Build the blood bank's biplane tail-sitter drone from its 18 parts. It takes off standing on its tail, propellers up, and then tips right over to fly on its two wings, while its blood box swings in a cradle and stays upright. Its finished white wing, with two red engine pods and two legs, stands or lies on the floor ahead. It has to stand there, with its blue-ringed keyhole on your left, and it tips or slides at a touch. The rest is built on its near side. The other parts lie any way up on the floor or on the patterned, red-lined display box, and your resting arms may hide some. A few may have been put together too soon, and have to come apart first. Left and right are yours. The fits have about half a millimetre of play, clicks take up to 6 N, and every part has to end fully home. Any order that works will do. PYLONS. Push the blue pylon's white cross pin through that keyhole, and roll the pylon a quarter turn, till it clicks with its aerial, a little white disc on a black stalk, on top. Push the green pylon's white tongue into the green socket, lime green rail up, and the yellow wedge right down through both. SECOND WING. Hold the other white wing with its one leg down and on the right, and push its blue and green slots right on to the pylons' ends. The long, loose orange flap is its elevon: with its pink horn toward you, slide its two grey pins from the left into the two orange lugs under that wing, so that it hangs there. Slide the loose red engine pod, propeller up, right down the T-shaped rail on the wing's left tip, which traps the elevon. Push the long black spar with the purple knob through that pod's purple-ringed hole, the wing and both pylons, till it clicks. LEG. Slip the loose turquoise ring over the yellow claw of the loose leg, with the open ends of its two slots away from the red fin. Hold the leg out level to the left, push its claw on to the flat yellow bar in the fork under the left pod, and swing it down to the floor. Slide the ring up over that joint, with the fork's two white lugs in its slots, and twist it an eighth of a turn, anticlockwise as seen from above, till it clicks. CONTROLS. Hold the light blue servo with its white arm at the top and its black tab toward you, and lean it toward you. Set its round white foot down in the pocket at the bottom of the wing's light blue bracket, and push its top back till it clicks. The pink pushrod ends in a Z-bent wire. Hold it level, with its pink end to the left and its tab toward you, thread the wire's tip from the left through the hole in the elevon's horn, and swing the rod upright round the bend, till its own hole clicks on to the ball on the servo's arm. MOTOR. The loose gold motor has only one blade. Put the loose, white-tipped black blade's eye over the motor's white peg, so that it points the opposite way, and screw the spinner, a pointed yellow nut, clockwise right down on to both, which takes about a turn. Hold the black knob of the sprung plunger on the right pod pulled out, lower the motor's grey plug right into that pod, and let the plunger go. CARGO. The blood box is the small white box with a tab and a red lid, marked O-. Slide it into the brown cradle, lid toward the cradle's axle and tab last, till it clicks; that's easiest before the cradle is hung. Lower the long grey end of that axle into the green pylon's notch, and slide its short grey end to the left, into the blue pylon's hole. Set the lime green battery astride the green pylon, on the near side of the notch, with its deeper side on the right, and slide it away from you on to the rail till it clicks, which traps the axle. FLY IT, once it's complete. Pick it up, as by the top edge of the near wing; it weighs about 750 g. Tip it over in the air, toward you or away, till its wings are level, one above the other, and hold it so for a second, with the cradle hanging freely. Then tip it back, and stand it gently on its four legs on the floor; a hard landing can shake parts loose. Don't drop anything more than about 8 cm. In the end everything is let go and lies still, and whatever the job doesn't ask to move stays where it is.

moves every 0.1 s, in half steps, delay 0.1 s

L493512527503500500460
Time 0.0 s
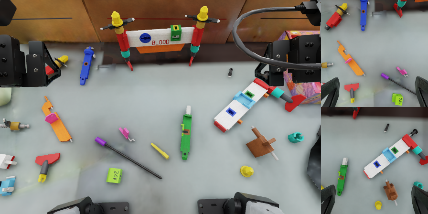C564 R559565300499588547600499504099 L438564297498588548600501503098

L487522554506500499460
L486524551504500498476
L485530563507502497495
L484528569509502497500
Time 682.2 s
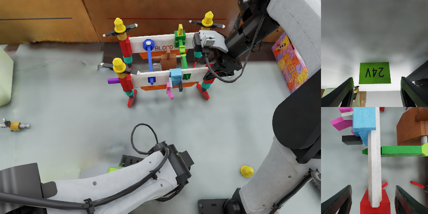C564 R532600324449586498493498600057 L468634252439579505490499400061

R511520505504496501500 L494516505
R508514506504496501500 L498510506
R505514506504494501500 L501506506
R507516505504494501500 L498504503
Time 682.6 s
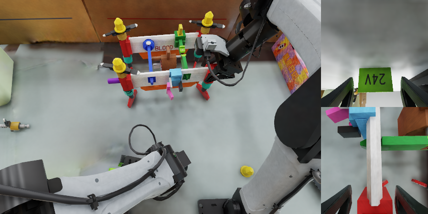C564 R534603325449586499493498600057 L467636253439579505490499400061

R507518505 L496502502
R508520506 L496502502
R507516505
R502512504
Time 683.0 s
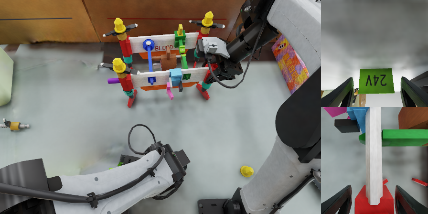C564 R535605325449586499492496600057 L467636253439579505491499400061

R500510503
R499508502500496500488 L500500500500500500489
R499508502500496500488 L500498500500500500489
R499508502500496500493 L500500500500500500494
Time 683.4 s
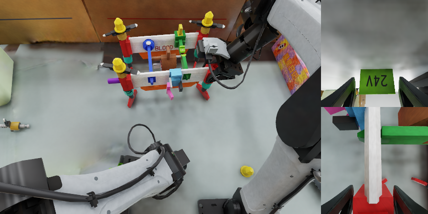C564 R535605325449586500492496600049 L467637253440580505491499400053

R499508502
R500506500
R500506500
R500502500500500500487 L500498500500500500488
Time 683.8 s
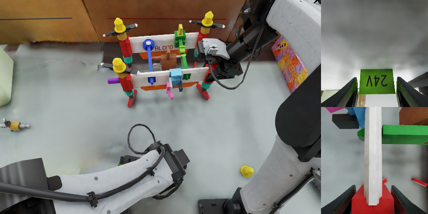C564 R535606325449586499491496599045 L467637253440580505491499400051

R500500500500500500487 L500498500500500500488
R500500500500500500494 L500498500500500500494
hold
hold
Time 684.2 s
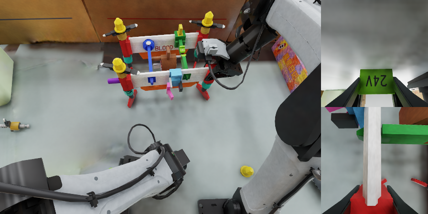C564 R535606325449586499491495599034 L467637253440580505491499400040

hold
R500500497500500500466 L500500500500500500460
R500500497500500500466 L500500500500500500460
R498500499500500500467 L500500500500500500461
L500500500500500500461
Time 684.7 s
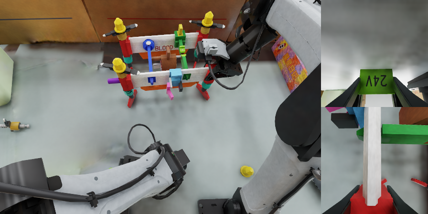C564 R535606325449586499491495599034 L467637253440580505491499400039

L500500500500500500461
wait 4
L503492500
L504486501
L508470499
L514456498
L525448503499492494490
L528446505496484492490
